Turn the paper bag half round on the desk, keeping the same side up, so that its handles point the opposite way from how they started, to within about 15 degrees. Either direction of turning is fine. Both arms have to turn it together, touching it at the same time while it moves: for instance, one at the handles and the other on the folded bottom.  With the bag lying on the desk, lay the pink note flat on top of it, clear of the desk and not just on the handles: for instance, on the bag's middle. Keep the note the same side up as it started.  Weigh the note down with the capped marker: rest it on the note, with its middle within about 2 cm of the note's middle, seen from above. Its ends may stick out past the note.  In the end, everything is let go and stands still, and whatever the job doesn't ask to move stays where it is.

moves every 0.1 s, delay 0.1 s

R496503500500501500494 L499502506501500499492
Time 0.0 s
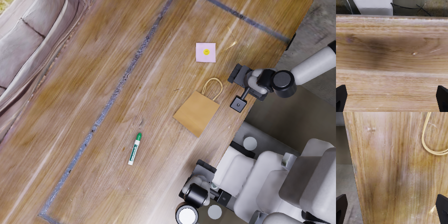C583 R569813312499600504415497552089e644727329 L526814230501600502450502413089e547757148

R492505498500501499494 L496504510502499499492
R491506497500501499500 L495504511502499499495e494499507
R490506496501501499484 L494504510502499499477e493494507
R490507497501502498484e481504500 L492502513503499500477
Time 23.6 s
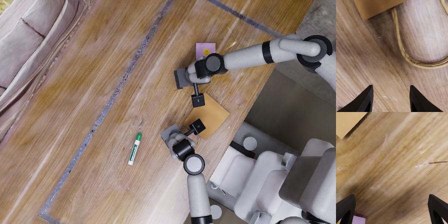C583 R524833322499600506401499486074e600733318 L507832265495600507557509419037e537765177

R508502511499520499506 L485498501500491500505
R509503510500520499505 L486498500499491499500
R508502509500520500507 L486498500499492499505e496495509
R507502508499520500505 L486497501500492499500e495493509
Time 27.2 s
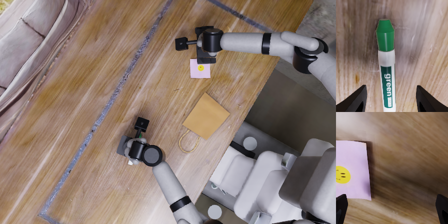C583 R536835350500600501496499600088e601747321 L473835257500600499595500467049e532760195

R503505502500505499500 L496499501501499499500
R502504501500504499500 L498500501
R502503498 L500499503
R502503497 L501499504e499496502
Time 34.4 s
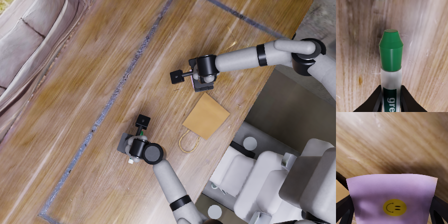C583 R531833322500600499480501598073e599743319 L474832259500600500594500466017e531758195

R503503492501494499500 L502500499
R502502487500493500500 L503500500
R501501486500492500500 L503500501
R501502486500492500500 L503500500500501500500
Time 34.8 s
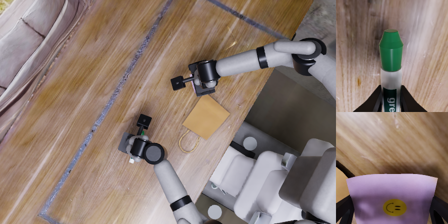C583 R532833318501600500472500596073e599742318 L475832259500600500594500465017e531758195

R501502492501495500500 L502500500
R500501489500494500500 L502500500e499495500
R501502487500493500500 L503500500e499495500
R501502484500492501500 L500499500
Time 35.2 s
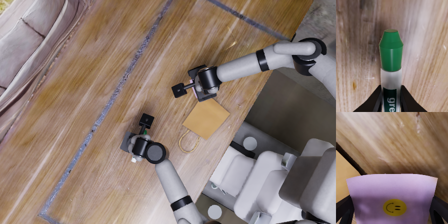C583 R533834314501600500464500593073e599742318 L477832260501600500593499464017e531757194

R500502484500492501500e497494497 L498499499500500502500
R500502486500492500500e497493497 L500499501
R499500490500495500500 L500499502
R499500488500494500500 L500498502500501501500
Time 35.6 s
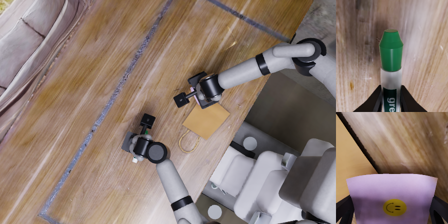C583 R533834308501600500455500589073e598740317 L478832260501600499593499464017e531756194

R500501486500492500500 L500499501
R500502483499492500500 L501499502
R499502483499492501500 L502499501501501501500
R500502484500492500500 L502499501
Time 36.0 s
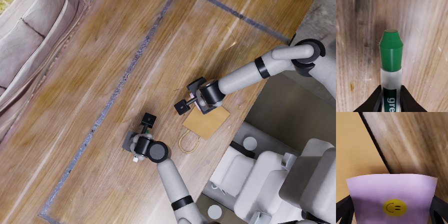C583 R533834303501600500447500585073e597739317 L478832260501600499593499463017e531756194

R501502488500494500500
R500501487500494500500 L500501499
R500502486500493500500 L501500500500501501500
R501503483500492500500 L502500501
